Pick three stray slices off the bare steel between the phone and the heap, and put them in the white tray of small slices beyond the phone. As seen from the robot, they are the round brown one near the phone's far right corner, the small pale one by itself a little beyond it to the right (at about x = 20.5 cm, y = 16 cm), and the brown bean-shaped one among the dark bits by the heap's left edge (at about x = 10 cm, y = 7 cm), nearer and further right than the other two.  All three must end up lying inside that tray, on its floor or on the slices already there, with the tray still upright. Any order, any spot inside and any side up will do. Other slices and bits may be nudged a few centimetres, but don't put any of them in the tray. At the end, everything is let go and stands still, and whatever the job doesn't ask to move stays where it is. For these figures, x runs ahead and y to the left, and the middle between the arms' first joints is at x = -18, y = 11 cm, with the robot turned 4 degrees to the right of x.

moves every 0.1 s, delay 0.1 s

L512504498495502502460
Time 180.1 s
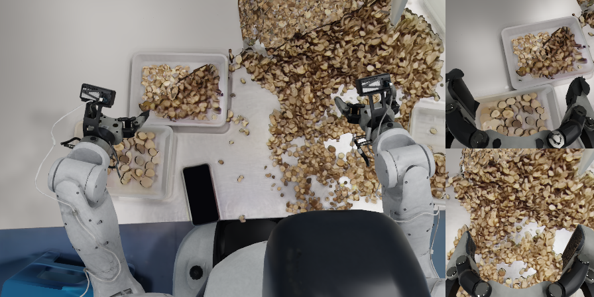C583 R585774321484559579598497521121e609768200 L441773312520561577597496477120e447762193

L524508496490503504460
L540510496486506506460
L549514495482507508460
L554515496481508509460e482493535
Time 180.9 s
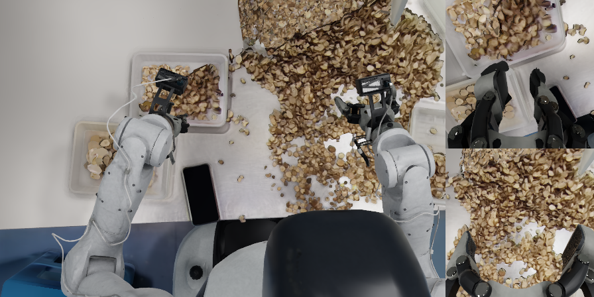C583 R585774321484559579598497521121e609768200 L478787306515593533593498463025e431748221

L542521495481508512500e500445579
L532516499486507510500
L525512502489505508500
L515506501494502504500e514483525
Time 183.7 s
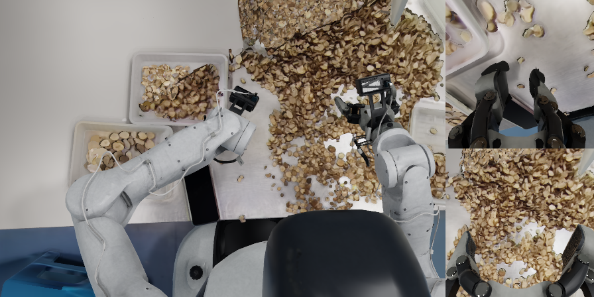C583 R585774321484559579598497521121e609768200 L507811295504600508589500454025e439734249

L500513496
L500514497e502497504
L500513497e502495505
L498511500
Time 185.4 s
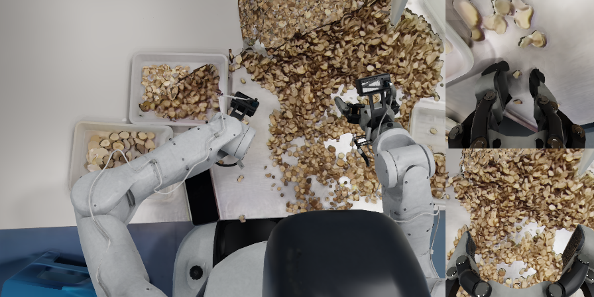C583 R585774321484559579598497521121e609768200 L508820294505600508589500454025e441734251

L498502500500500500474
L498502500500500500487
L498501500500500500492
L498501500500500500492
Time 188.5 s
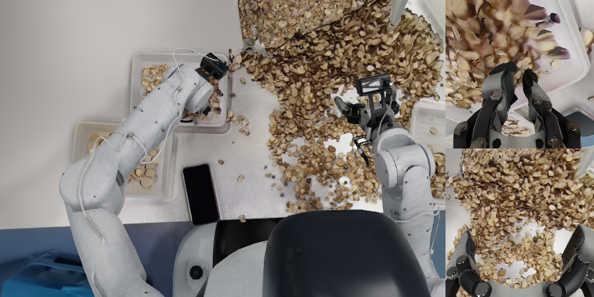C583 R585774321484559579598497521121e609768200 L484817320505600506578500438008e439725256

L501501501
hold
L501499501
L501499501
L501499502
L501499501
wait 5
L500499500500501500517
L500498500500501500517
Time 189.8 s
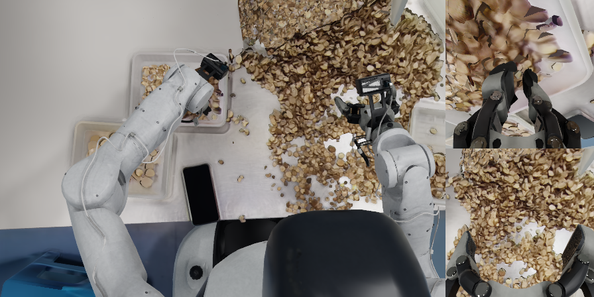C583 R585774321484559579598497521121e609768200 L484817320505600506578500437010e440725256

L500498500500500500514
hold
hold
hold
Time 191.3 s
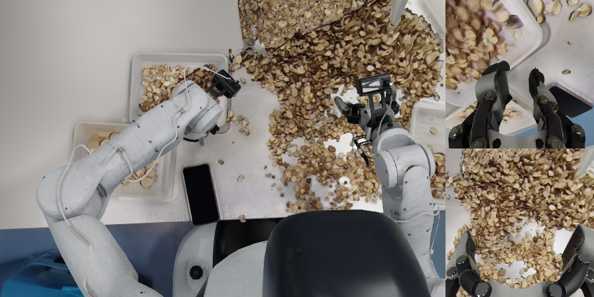C583 R585774321484559579598497521121e609768200 L493806300506600506571500429024e429722251

L522517439499509500500
L517516454499507500500
L511513469499504499500
L505507486
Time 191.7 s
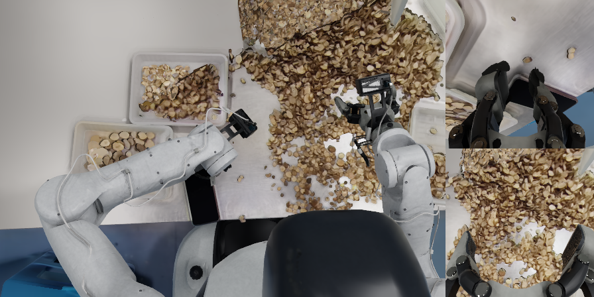C583 R585774321484559579598497521121e609768200 L499811282506600506564500423024e427724248

L501503494
hold
hold
L500508499
L500515499
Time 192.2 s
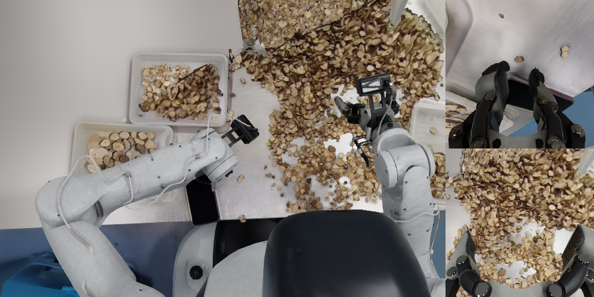C583 R585774321484559579598497521121e609768200 L500812281507600506564500423024e427726247

L500517498
L501514499
L501511499
L500509499
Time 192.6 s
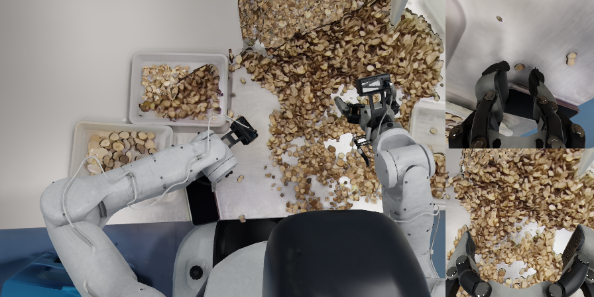C583 R585774321484559579598497521121e609768200 L499817280507600505564500423024e428727247

L500507499
L501506499
L501505499
L501504499
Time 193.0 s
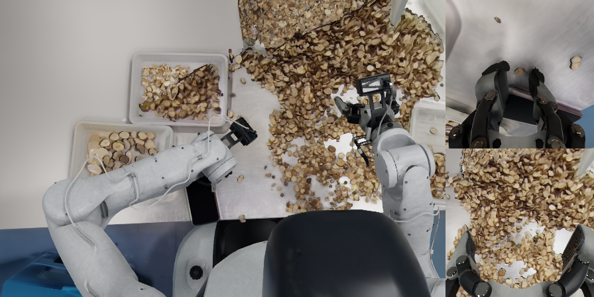C583 R585774321484559579598497521121e609768200 L499820280507600505564500423024e429728246

L501502500
L501502500
L501502499
L501502499
L501502499e502497504
L501502499e502497504
hold
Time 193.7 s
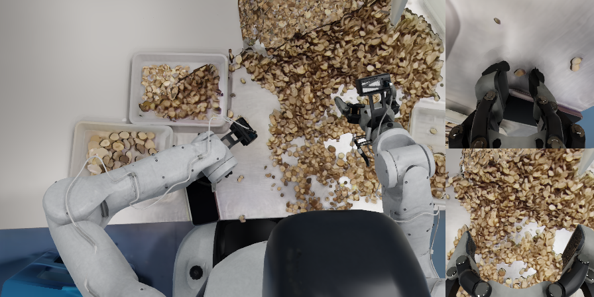C583 R585774321484559579598497521121e609768200 L499820280507600505564500423024e429728247

hold
hold
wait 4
L501502499500500501475
L501502499500500501475
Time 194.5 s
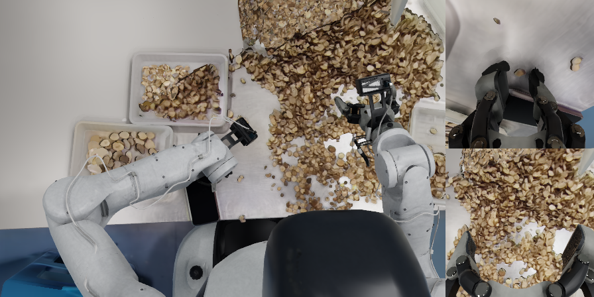C583 R585774321484559579598497521121e609768200 L499820281506600506564500423013e429728247

L501501498499501500487
L500501499499501500488
L500501499500500500488
L500501499500500500488
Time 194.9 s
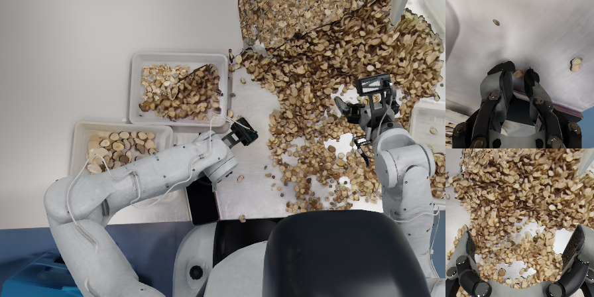C583 R585774321484559579598497521121e609768200 L500820281506600505564500423012e429728247

hold
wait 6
L498491501
L497481502
L488469520501501500490
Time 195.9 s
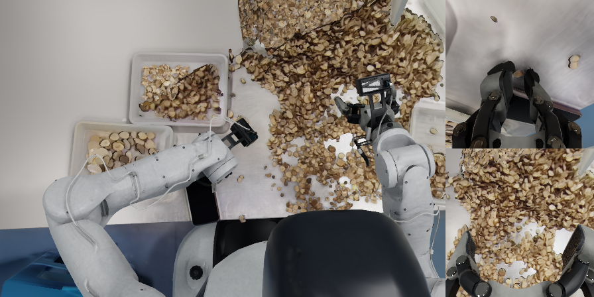C583 R585774321484559579598497521121e609768200 L499818280506600504563499423012e428726248

L480463535501502500490
L471470549502502500490
L467481553502502500490
L464491554501501500490
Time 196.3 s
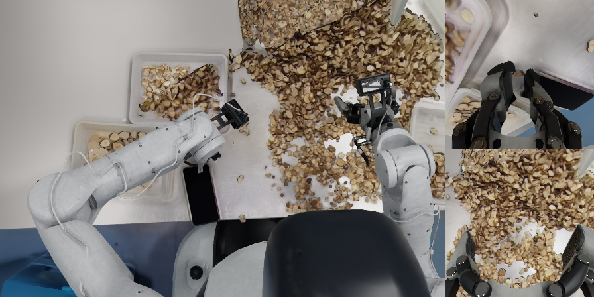C583 R585774321484559579598497521121e609768200 L489808295507600504559499419012e426720249

L465496554501502500490
L467505552
L469512550501501500490
L477517535
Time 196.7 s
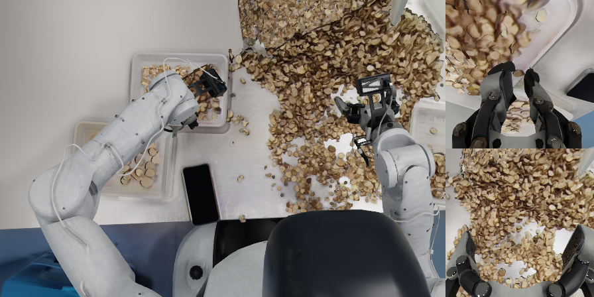C583 R585774321484559579598497521121e609768200 L476810315508600503556499417012e429718252

L486519521
L495517508
L498513502
L500506501
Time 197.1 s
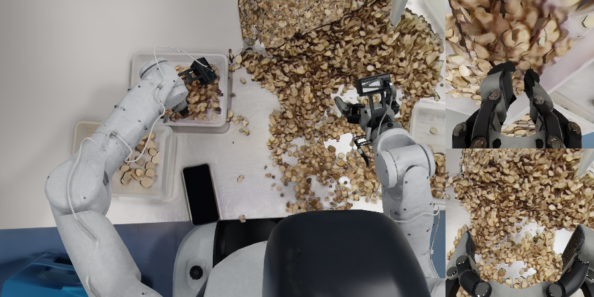C583 R585774321484559579598497521121e609768200 L472817320507600504556499417012e433720255

hold
hold
hold
L500498501501501500514
L500497501501501500508
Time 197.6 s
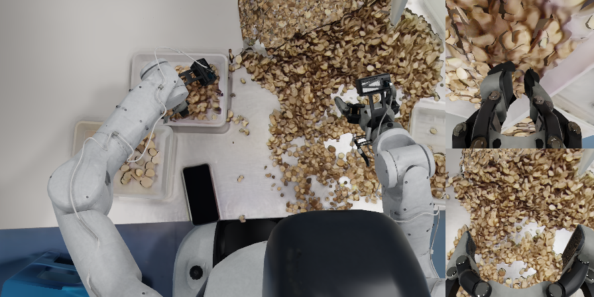C583 R585774321484559579598497521121e609768200 L472817320507600504556500417013e434721255

L500497501500500500506
L499498501
hold
hold
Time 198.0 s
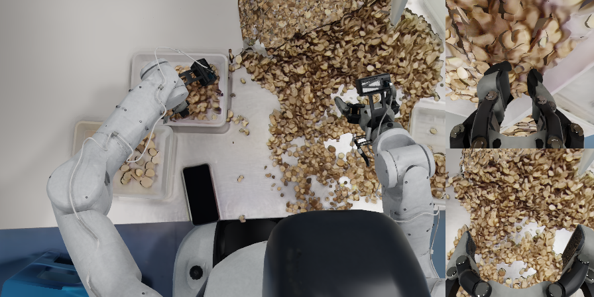C583 R585774321484559579598497521121e609768200 L472817320507600504556500417020e433720255

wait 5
L503489498
L505477496
L521473485501504500500
L535475473501508500500
L546485464500510499500
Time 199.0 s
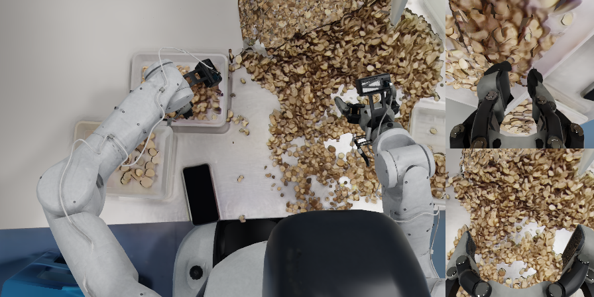C583 R585774321484559579598497521121e609768200 L480807314506600504552500415020e431718254

L546492462500509499500
L545499460499510500500
L547503459499511500500
L547506460499510500500
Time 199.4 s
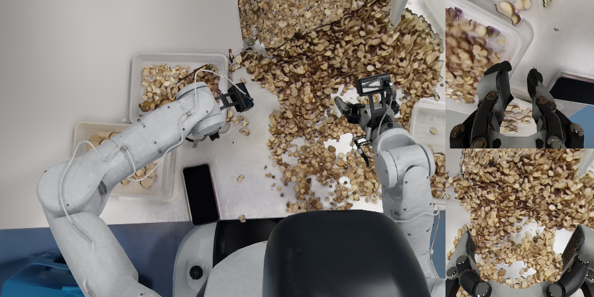C583 R585774321484559579598497521121e609768200 L498805300507600504541501409020e433719255

L547507459499510500500
L547508460499510500500
L546509459499510500500
L546511460500510500500
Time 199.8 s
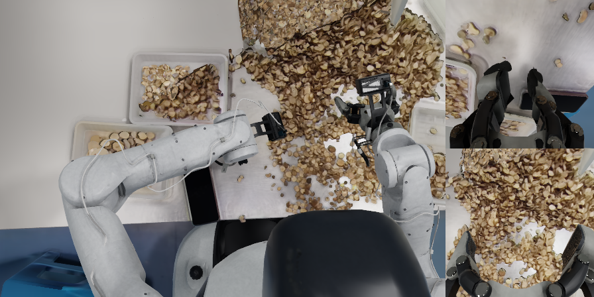C583 R585774321484559579598497521121e609768200 L517807285507600503529500404020e441723257

L546512459500510500500
L534511468499507500500
L523509477499504500500e520500506
L510506490e510496505
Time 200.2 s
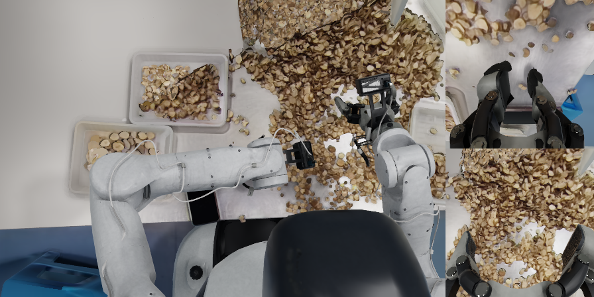C583 R585774321484559579598497521121e609768200 L531811272508600501520500402020e451727259

L502502498
hold
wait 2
L500508501
L501515501
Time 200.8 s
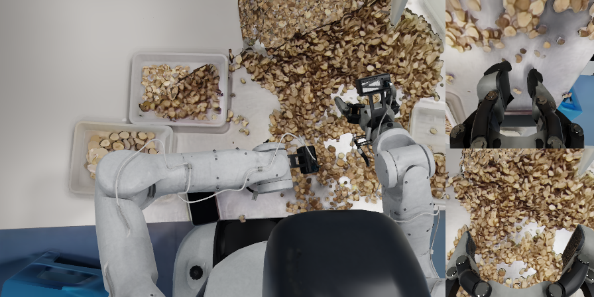C583 R585774321484559579598497521121e609768200 L532812272508600502519501402020e453727260

L501516498
L501514498
L501511499
L500510498
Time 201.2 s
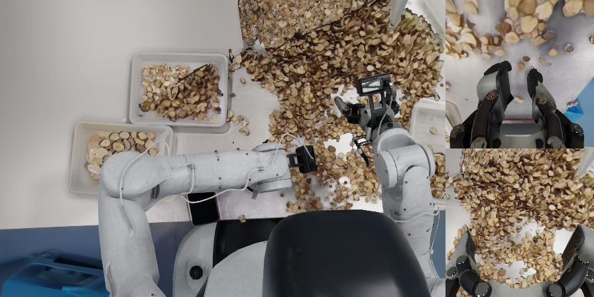C583 R585774321484559579598497521121e609768200 L532818272508600502519501402020e454728260

L500507498e503497502
L501506498e503496503
L501504500
L500504499
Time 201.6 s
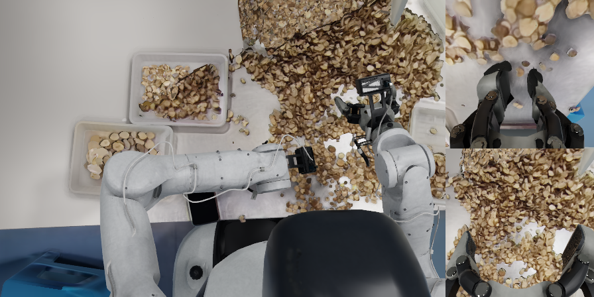C583 R585774321484559579598497521121e609768200 L532820272508600502519500402020e455728260

L500502499
hold
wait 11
L501501499500500500480
L501501499500500500480
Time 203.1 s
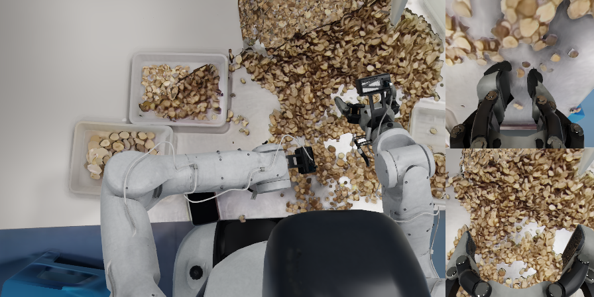C583 R585774321484559579598497521121e609768200 L532821272508600502519501402014e455728260

L501501498499500500490
L500501499499500500492
L500501499500500500492
L500501499500500500492
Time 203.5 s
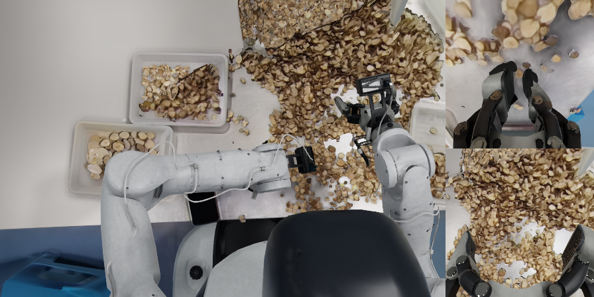C583 R585774321484559579598497521121e609768200 L532821272507600502519500402008e455728260

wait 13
L498491500
L496482502
L483471518500497499492
L471467531501494499492
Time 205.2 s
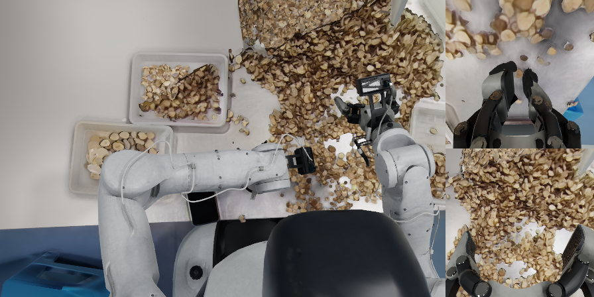C583 R585774321484559579598497521121e609768200 L530815272508600500519498402008e451725260

L462473541502491500492
L461481541501490500492
L458488542501489500492
L457491543501489500492
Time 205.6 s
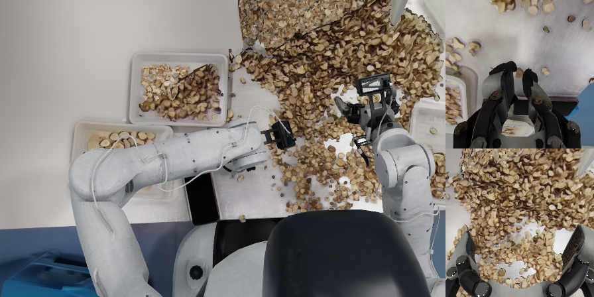C583 R585774321484559579598497521121e609768200 L514808288508600502532499405008e441719259

L456494542501490500492
L456496543501490500492
L456499543501489500492
L456501543501489500492
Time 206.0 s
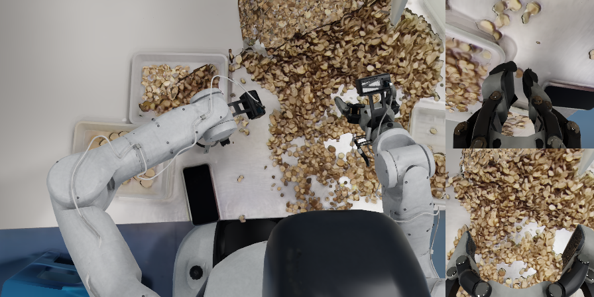C583 R585774321484559579598497521121e609768200 L496807304508600503545499411008e435716257

L456507541501489501492
L457512541501489501492
L470516529501494500492
L483518517
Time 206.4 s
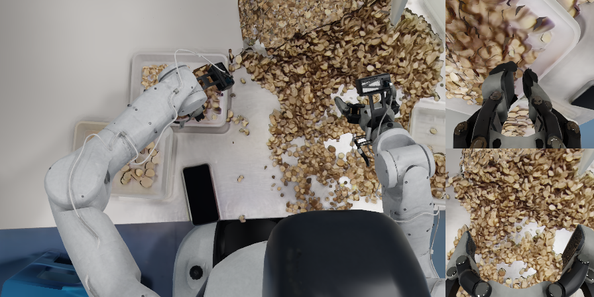C583 R585774321484559579598497521121e609768200 L480812318507600505555500417008e435717257

L493515507
L497512503
L500505502
hold
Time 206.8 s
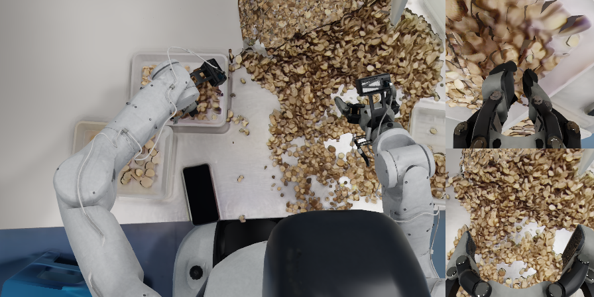C583 R585774321484559579598497521121e609768200 L478817320507600504556500417008e437719257

hold
hold
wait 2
L500498501500500500532
L500498501500500500532
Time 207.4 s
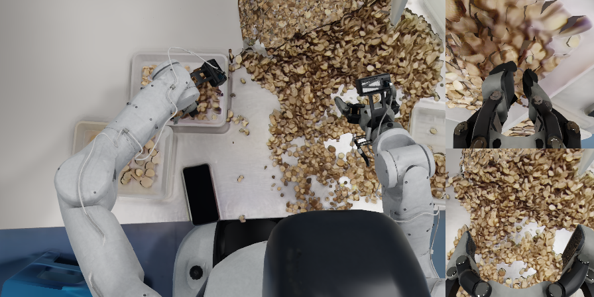C583 R585774321484559579598497521121e609768200 L478817320507600504556500417011e437719257

L500490501500500500525
L500482500500500500507
L496466499
L492455496
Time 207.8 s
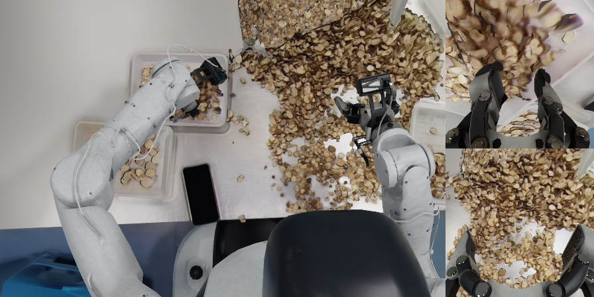C583 R585774321484559579598497521121e609768200 L478810319506600504555500417039e433715257

L487451494
L484453490
L484465489
L487476491
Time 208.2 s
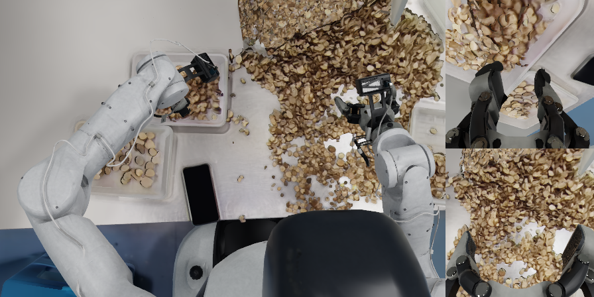C583 R585774321484559579598497521121e609768200 L472793316506600504555500417039e425708253

L493489494
L497496499
hold
hold
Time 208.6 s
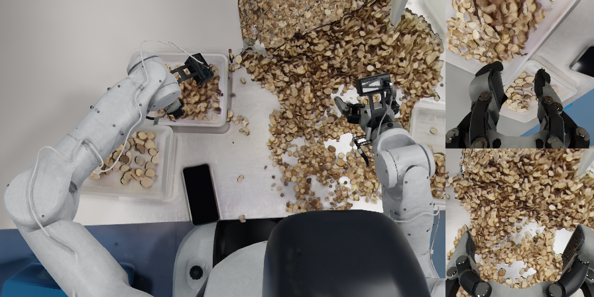C583 R585774321484559579598497521121e609768200 L470790314506600505555500417039e422706251

hold
hold
hold
hold
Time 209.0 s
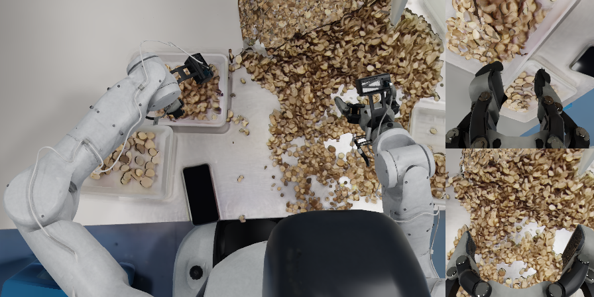C583 R585774321484559579598497521121e609768200 L470790314507600505555500417039e421706251

hold
hold
hold
hold
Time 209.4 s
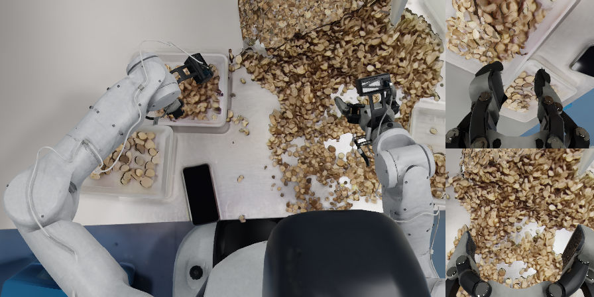C583 R585774321484559579598497521121e609768200 L470790314507600504555500417039e421706251

hold
hold
hold
hold
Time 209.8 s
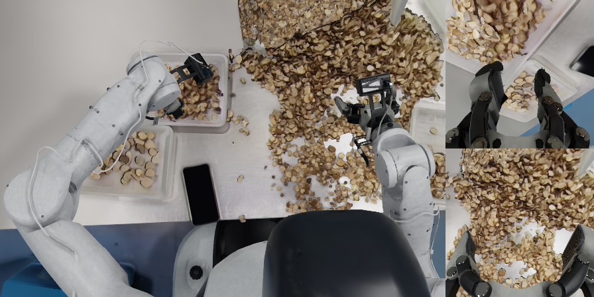C583 R585774321484559579598497521121e609768200 L470790314507600504555500417039e421706251

done
